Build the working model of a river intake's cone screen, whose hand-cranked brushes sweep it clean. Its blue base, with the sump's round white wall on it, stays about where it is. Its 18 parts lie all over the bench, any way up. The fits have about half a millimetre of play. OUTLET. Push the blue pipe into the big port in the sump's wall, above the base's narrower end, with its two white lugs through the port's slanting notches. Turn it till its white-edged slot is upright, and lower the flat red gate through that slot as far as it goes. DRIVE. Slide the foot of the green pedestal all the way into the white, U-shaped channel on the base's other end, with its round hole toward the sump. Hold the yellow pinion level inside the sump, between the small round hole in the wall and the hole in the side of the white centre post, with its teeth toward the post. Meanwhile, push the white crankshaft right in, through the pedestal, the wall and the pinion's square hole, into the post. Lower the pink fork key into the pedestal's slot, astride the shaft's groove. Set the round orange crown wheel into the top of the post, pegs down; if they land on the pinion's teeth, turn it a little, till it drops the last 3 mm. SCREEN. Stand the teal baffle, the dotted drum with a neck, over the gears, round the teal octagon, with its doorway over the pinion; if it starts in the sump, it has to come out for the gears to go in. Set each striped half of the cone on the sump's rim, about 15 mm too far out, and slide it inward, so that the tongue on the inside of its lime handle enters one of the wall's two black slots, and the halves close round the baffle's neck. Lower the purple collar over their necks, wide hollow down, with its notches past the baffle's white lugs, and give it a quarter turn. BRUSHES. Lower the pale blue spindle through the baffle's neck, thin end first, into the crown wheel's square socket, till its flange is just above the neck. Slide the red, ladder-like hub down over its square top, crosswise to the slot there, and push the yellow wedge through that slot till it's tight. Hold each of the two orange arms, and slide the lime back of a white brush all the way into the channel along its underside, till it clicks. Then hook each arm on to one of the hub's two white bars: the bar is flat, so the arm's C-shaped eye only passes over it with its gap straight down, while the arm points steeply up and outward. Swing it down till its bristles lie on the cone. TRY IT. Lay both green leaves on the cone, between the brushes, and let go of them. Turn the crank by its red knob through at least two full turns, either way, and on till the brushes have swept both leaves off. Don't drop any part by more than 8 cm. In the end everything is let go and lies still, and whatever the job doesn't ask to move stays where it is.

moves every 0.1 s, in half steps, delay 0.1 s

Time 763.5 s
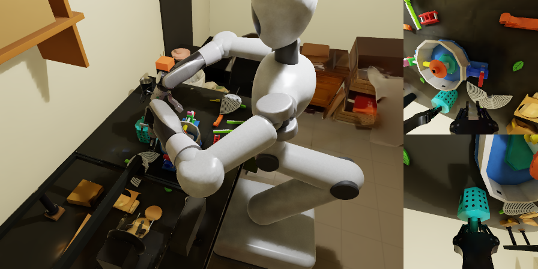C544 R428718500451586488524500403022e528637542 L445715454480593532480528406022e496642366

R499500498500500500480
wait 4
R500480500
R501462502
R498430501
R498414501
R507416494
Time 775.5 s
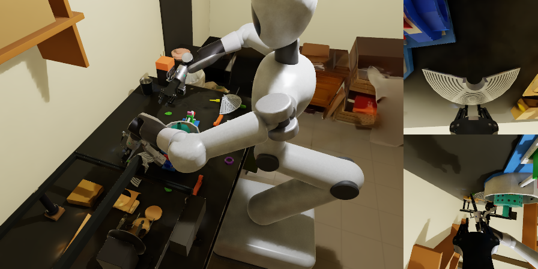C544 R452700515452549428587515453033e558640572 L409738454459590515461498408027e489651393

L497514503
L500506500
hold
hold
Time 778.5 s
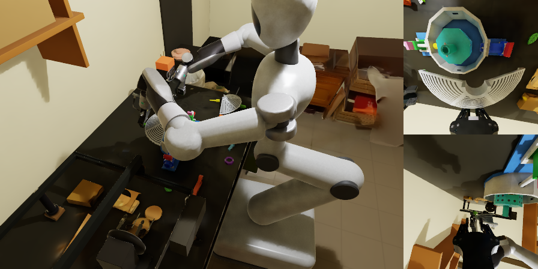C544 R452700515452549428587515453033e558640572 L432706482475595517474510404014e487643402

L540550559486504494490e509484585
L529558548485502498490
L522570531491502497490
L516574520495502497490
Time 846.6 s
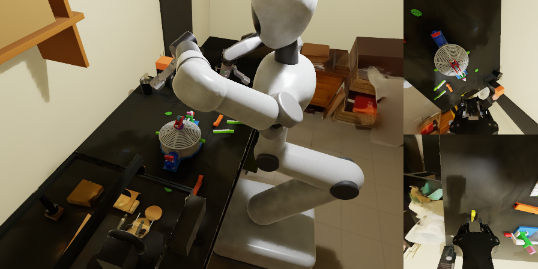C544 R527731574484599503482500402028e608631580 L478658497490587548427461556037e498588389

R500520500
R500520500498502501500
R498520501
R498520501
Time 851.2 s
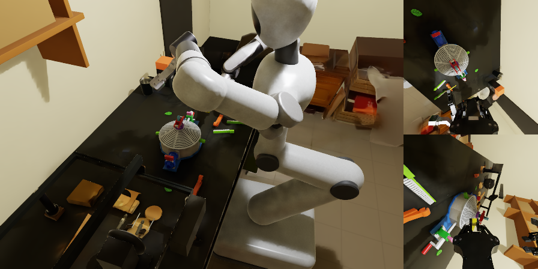C544 R506704501451538421491408462012e597634581 L478658497490587548427461556037e498588389

R484482382450502508490
R474486412462502507490
R465486431471502507490
R452492464481502506490
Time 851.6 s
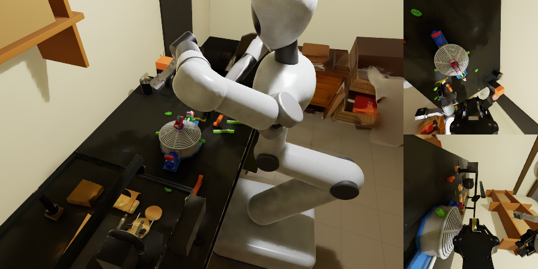C544 R501699480447507415498400493012e584646579 L478658497490587548427461556037e498588389

R444496485488500503490
R446500501e475526487
R456498507e486520489
R475502507
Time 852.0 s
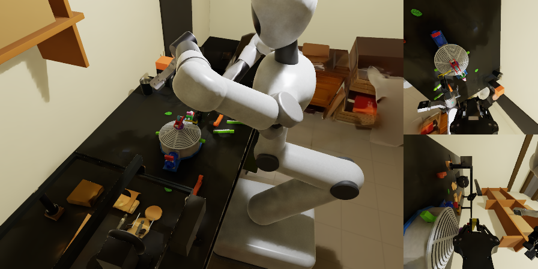C544 R491698478447500415499400501012e576653576 L478658497490587548427461556037e498588389

R490500503
R496498499
R496496501
R496496501
R496496501
hold
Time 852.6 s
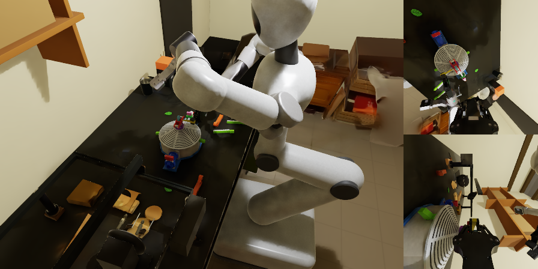C544 R489699478447500415500400501012e575654575 L478658497490587548427461556037e498588389

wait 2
R499500502500498500490
R499500504500496500490
R491500505
R487500504
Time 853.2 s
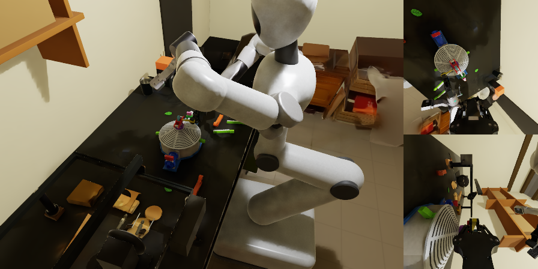C544 R488699479448500415499400501012e575653575 L478658497490587548427461556037e498588389

R485500505
R485500505
R485500505
R487498504
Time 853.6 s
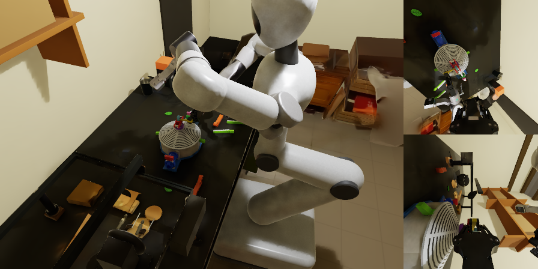C544 R486699480448500414499400500012e573654575 L478658497490587548427461556037e498588389

R490498503
R490500503
R490500503
R490500503
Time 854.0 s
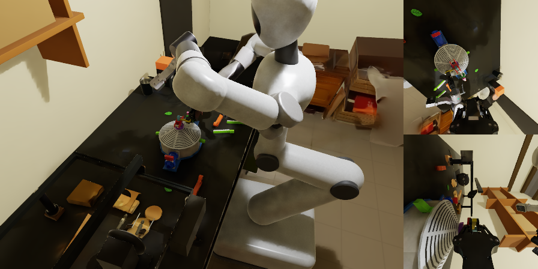C544 R484699480448500414499400500012e572654574 L478658497490587548427461556037e498588389

R490500503
R490500503
R492498502
R492498502
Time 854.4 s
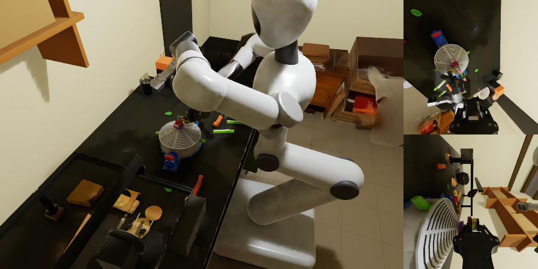C544 R482699481448500414499400501012e571654574 L478658497490587548427461556037e498588389

R492500502
R492500502
R494500502
R494500502
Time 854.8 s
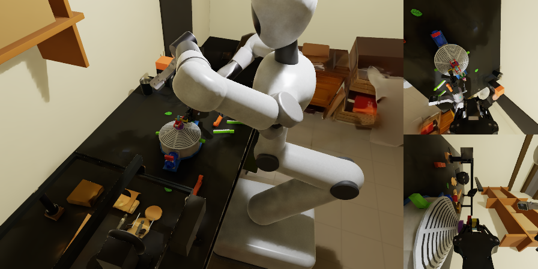C544 R480699481448500414499400500012e570655574 L478658497490587548427461556037e498588389

R494498502
R494500502
R492500502
R492500502
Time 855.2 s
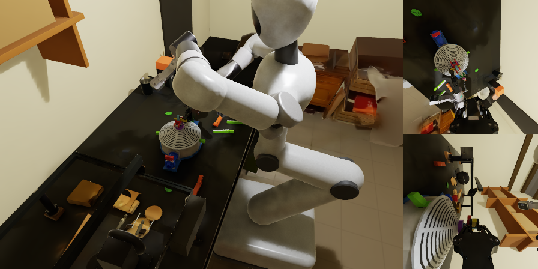C544 R480699481448500414499400501012e569655573 L478658497490587548427461556037e498588389

R491500505
R491500505
R492500507
R492500507
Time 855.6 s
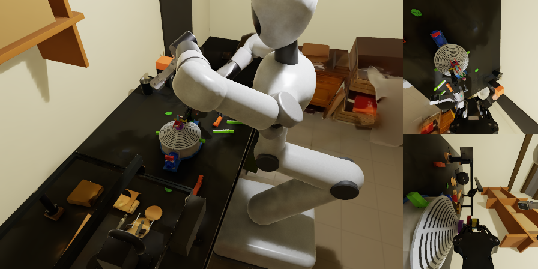C544 R479699481449499414499400501012e569655573 L478658497490587548427461556037e498588389

R492500507
R492500507
R492500507
R492500507
R492500507
R492500507
R495500504500502500514
R497500503500500500513
R500498500500500500510
R503498497
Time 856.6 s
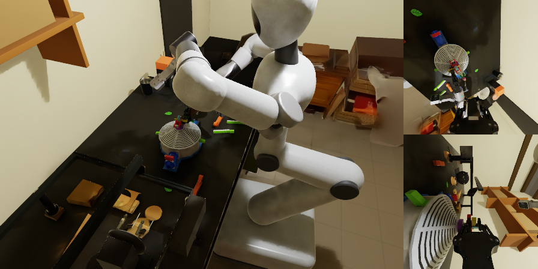C544 R479699482449500414499400501023e569655573 L478658497490587548427461556037e498588389

hold
hold
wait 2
R511502516 L502506493499492498496
R520502532 L502514487501484496500
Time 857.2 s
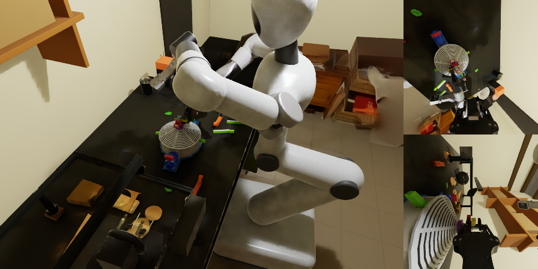C544 R479699482449499414499400501024e569654573 L478658496489587548426461555036e498588388

R532504551 L508524477502472491500
R541506561503498497500 L509530468502464487500
R556518561514492490500 L512534463502460487500
R563522557523486485500 L511536461502458487500
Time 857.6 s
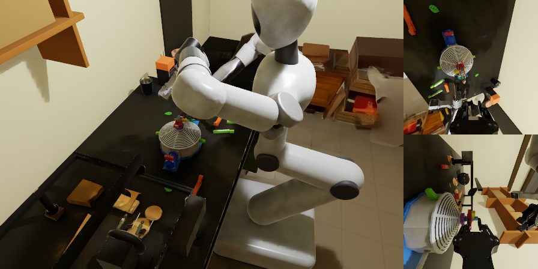C544 R486700492451502413497400499024e576651577 L478663491484587546414465536033e497591384

R566526545532482480500 L514534464502464487500
R567528536536480479500e548468513 L512532469501466489500
R568526532536478479500e540476509 L510528472501468489500
R568528532537478477500 L509526474502472491500e507494489
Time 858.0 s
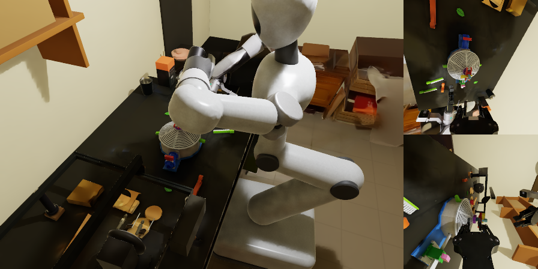C544 R501707500466530411484405474024e585643580 L480669484478588542405471510033e495597380

R565526529535476477500 L507526473502470491500e512482490
R562524527536476479500 L503526468500468494500
R562524525536478479500 L506530465502464491500
R559522524532480480500 L508534462503460489500
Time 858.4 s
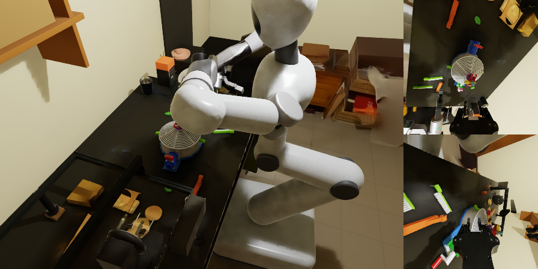C544 R515713506489558419475420446024e588639581 L481674478473589538404477486033e496596378

R557522523530480481500 L506538458503456489500
R557524523529480479500 L507540454502452487500
R556522521530480481500 L507540452502450487500
R556524521530478481500 L507540452503450489500
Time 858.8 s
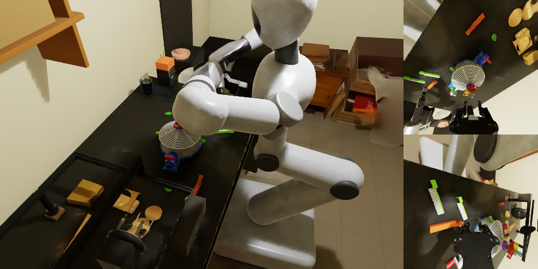C544 R527718511508573432473436428024e587636581 L482681471470590532411485458033e497596376

R561524524533476478500 L509542452502452487500e492530486
R566526524535476477500 L509544453502452485500e489536484
R566528524535476477500 L510544455504450484500
R568528524534476475500 L511544453502450487500
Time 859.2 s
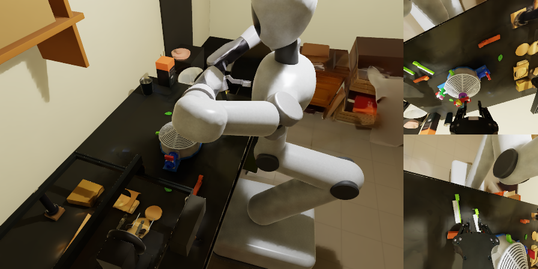C544 R541725518532585459478464409024e580633580 L482689460467592521435494424033e496600373

R558524520529478479500e450498488 L510544451502450487500
R549520519526480482500e452498487 L511544453502450487500
R537516512519486486500 L511544453502450487500
R525510507512490492500 L513544452504450484500
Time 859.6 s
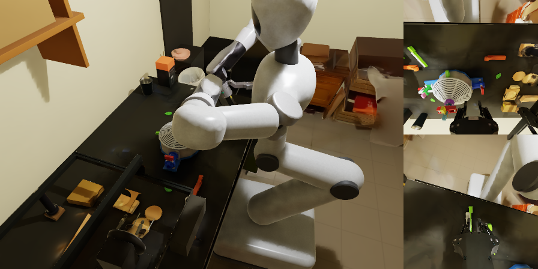C544 R553730523549585482488487402024e570632578 L483697451468594512467501405033e496605371

R513504502505496496500 L513544452504448484500e503510489
R506502500e481478493 L510544451502448487500e503508491
Re481476493 L509540452503450489500
R497500505 L513544452504450486500
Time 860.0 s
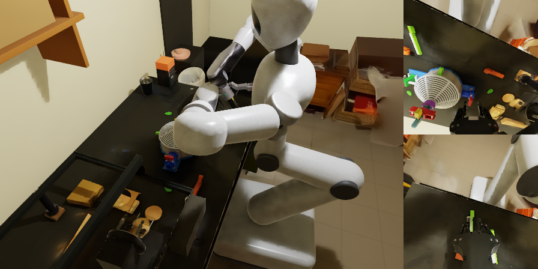C544 R555731523552585486490490401024e567630577 L485706441474596504505506400033e496608368

L514544454504450486500
L513542452504450486500
L513542452504448486500
L513544452504448486500
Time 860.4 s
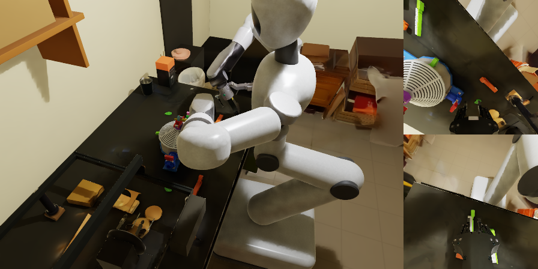C544 R555731523552585487490491401024e566629577 L486713433481598500537507407033e498614362

L515544452504448486500
L517542451504448486500
L517542453504448486500
L517540453505450488500
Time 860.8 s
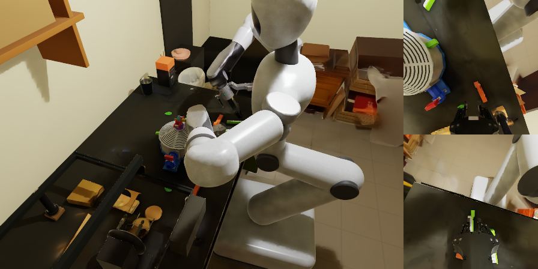C544 R555731523552585487490491401024e566629577 L489722422491600498573505432033e502621354

Re493492498 L515536458503456491500
Re493492498 L514532464503462491500
L510522476503472491500
L507516481502480493500
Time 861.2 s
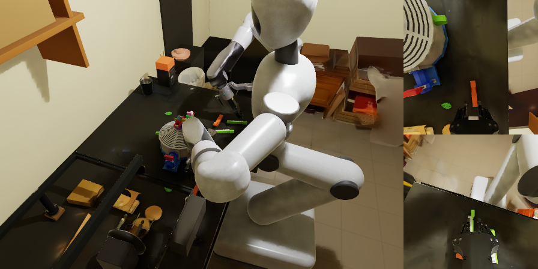C544 R555731523552585487490491401024e565628576 L492729415498600499590501456033e508626348

L503508491499490498500
L503504497
hold
Le505508496
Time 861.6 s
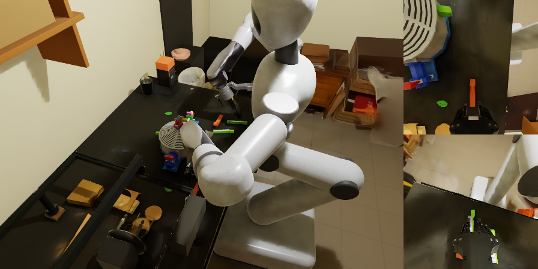C544 R555731523552585487490491401024e565628576 L492730413500600499592500462033e509627347

Le505508496
hold
hold
hold
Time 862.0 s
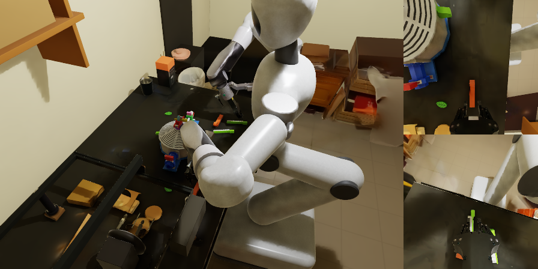C544 R555731523552585487490491401024e565628576 L492730413500600499592500462033e509628347

hold
R504506501 L502508499
R508512500 L502516501
R513516496499502498500 L503518503502500499500
R515516495 L506518505
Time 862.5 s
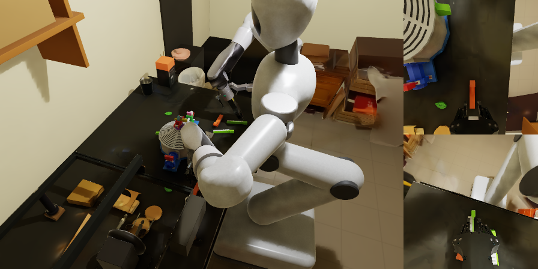C544 R556732523551585487490491401024e565629576 L492732413500600500593500462033e509629347

R514516498499504498500 L507518504
R514516498 L508520506501500496500
R512516499 L506520505
R512516497 L503520503
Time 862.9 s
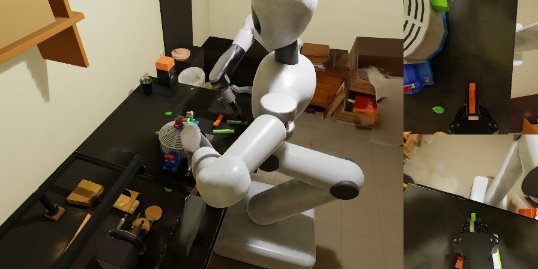C544 R558736523552585486489491401024e566631577 L493736414501600500593499462033e508631348

R512516497 L505520503
R513516496 L505518503
R512516497e509522503 L505518503
R511514495e509522503 L505520503
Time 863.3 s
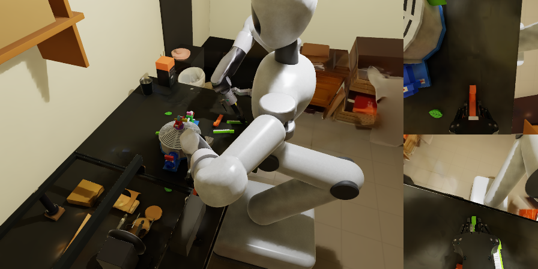C544 R560739522552584486489491401024e566633577 L493740414501600500593499462033e507632349

R510508497 L505512503
R504502499 L505504503
L503500503
L503500503
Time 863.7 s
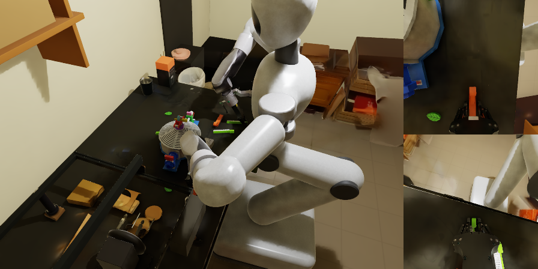C544 R561740522552584486488491401024e567635577 L493742414501600500593499462033e506633350

L503500503
hold
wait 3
R500500500500500500477 L500500500500500500466
R500500500502500499477 L500500500500500500466
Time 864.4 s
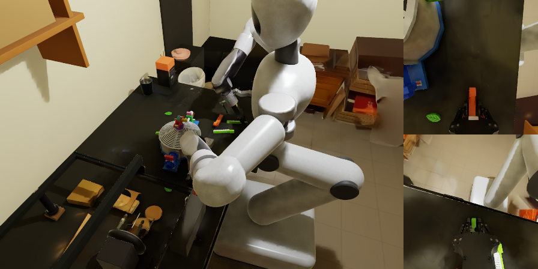C544 R561740522552584486488491401019e567635577 L493742414501600500593499462027e506633350

R500500500502500499488 L500500500500500500480
R501500498500500500489 L500500500500500500482
R500500500500500500489 L500500500500500500482
R500500500500500500489 L500500500500500500482
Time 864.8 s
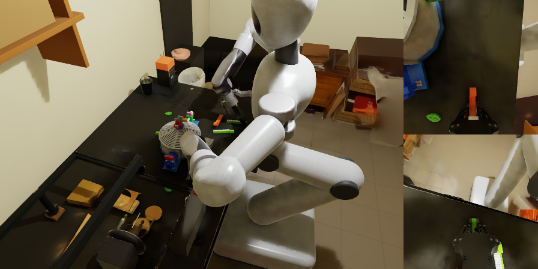C544 R561740522552584487488491401012e567635577 L493742414501600500593499462019e507633350

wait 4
L500482500
L500462500
L495438504502498501490
L490422507505496503490
L481422527518490503490
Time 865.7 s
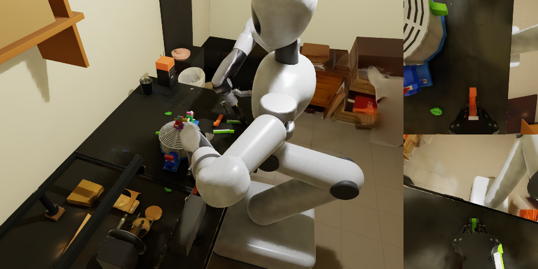C544 R561740522552584486488491401012e567635577 L494733415503600501593497463019e509630347

L473428543529486500490
R500480500 L471438557539480497490
R500460500 L467446564543476498490
R495442497499498502490 L466452562544474495490
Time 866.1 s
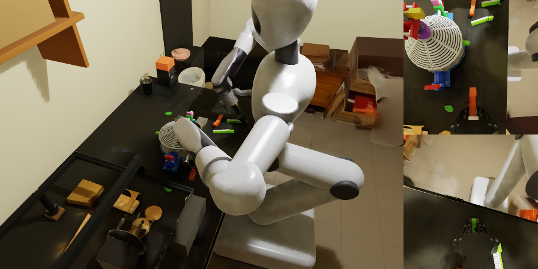C544 R562739522552584487488492401012e567634577 L491720424504598521596502472019e515628342

R491430497499496504490 L469454564544474495490
R472434490503492516490 L466454562544474495490
R453442483504486526490 L469454564546476493490e520514490
R434452474503480537490 L468456562544474493490e514516492
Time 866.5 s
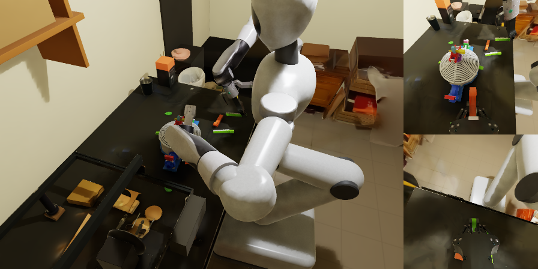C544 R558725520547588489493492401012e571627578 L484708441500582557600504493019e521629339

R422458469502476543490 L473458562544474493490
R411464468501474546490 L475458562544476493490
R402470473501474546490e476472488 L473458562544476493490
R392474480500474544490e478480490 L473458564544476493490
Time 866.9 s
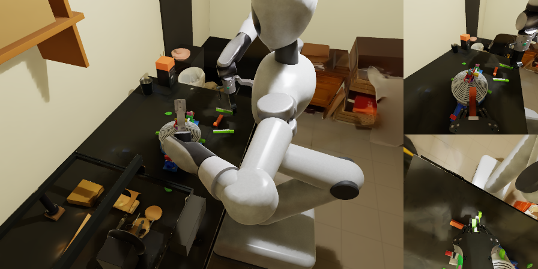C544 R541718515519598497512494401012e569623578 L477698455490559581599499513019e521632338

R385478490500474544490 L476458566544478493490
R382484495497478540490 L478460567544478493490
R383488499496482537490 L478460567546478493490
R392494501498484534490 L480460566545478491490
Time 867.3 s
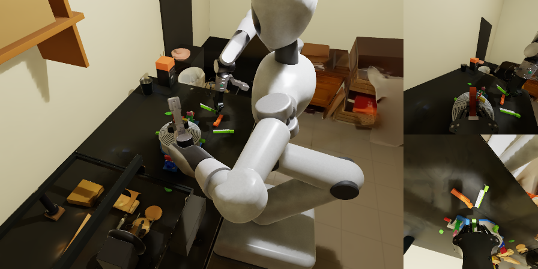C544 R517713513488599497530501405012e567622577 L470687469476529593595488528019e516637342

R402498502497484532490e501540504 L478462567543478491490e468564541
R410502500496484530490e503546503 L479458571544478493490e469576551
R416508498498486528490 L481460568545478491490
R422514496500486527490 L485466561539482492490
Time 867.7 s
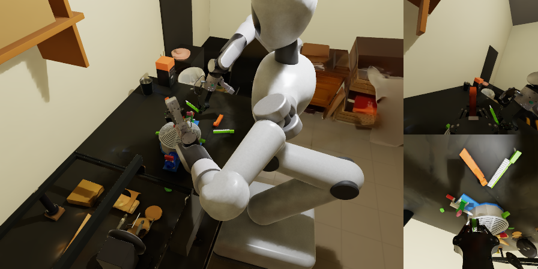C544 R495713513464593492541508409012e566629577 L464677483460499592588472538019e510648351

R424516491498486528490 L485470555534486494490
R431512487499486525490 L491478540524490497490
R437508485501486523490 L496484528516492499490
R450488479501490516490e485518492 L500492513508496500490
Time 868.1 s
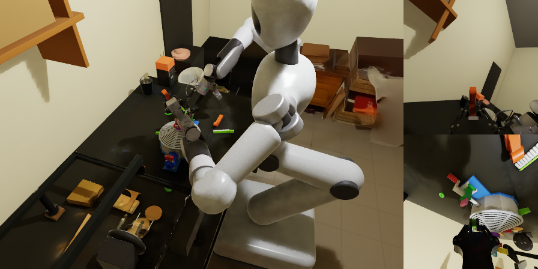C544 R481714512448585488547516413012e564632576 L461672491451482585583460539019e505658361

R463470480501496510490e486512494 L502498506
R473462479498498507490
R483466484
R491480492
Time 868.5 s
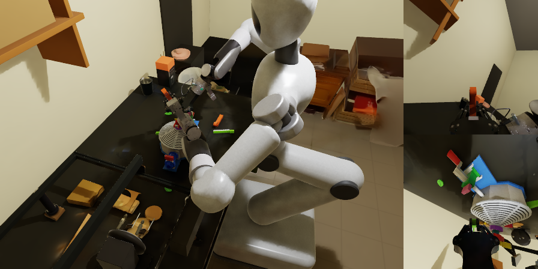C544 R472709507442580485550520416012e561634574 L461671493449479584582459539019e505660364

R495490497
hold
hold
R499494504502500499490
R500492508506498498490
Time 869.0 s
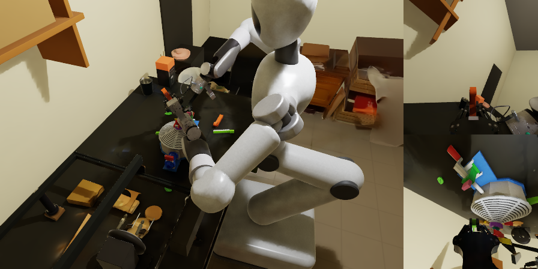C544 R472707507442580485550520416012e560633574 L461671493449479584582459539019e505660364

R496486501
R494484493
R493482492
R494482493
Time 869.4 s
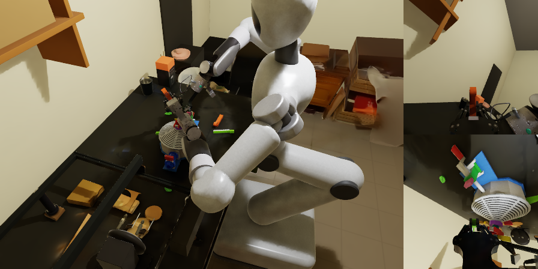C544 R472705507443581486551522417012e559632574 L461671493449479584582459539019e505660364

R492480494
R492480494
R491480492
R493480490
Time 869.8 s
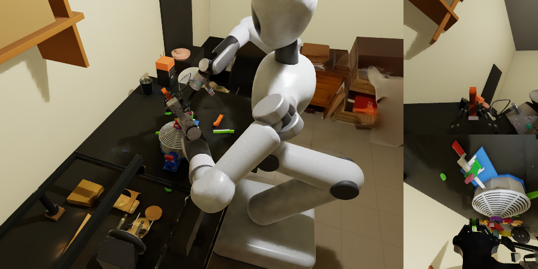C544 R471702506443581486551522417012e558631573 L461670493449479584582459539019e505660364

R493480490
R493482492
R493482492
R493480492
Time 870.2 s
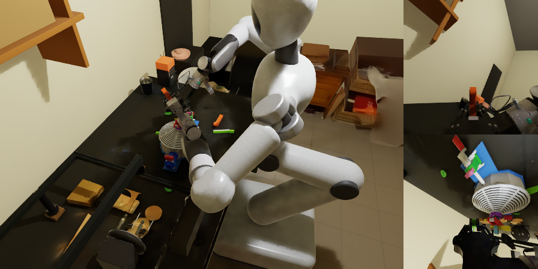C544 R470698504443581486551522417012e557630573 L461671493449479584582459539019e505660364

R493480490
R493480492
R493480492
R493480492
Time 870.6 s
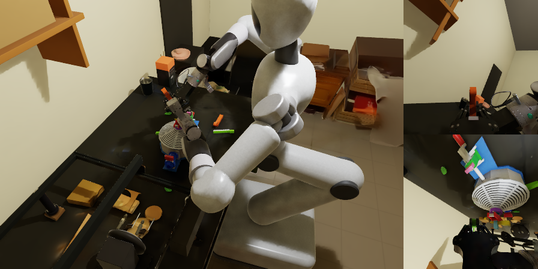C544 R469695503443581486551522417012e556628572 L461671493449479584582459539019e505660364

R493480490
R493480492
R493480492
R493480490
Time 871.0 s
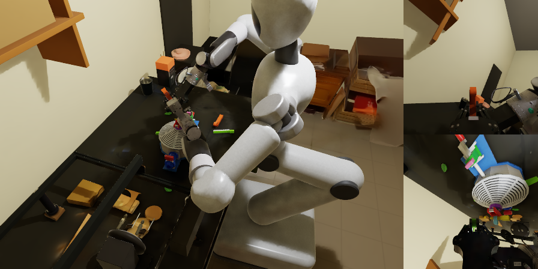C544 R468692502443581486551522417012e555627571 L461671493450479584582459539019e505660364

R493480490
R491478490
R491478490
R491478490
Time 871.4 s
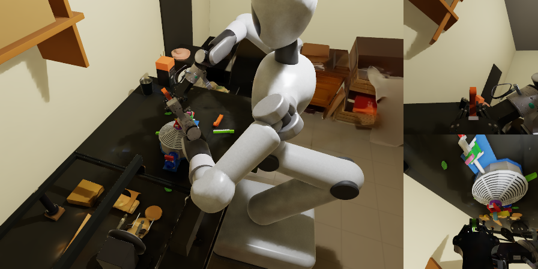C544 R467689500443581486551522417012e553625570 L461671493449479584582459539019e505660364

R493478490e494478493
R493476490e494476493
R491476490
R491478490
